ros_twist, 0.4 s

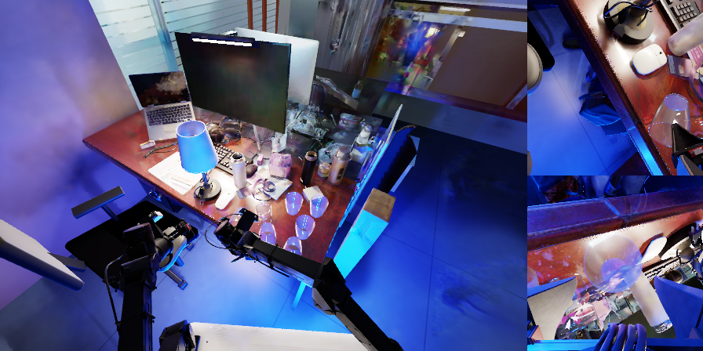R 384 189 72, 75 18 -64, 19 86 47, 87. L 278 364 197, 77 0 -64, 39 -79 48, 87. Camera -52 56 846, 69 4 -73, 6 -100 0

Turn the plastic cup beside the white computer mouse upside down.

right_twist: {linear: {x: 0.047, y: 0.008, z: -0.040}, angular: {x: -0.01, y: 0.00, z: 0.00}}
right_gripper: {position: 0.087}
left_twist: {linear: {x: 0.000, y: 0.000, z: 0.000}, angular: {x: 0.00, y: 0.00, z: 0.00}}
left_gripper: {position: 0.088}
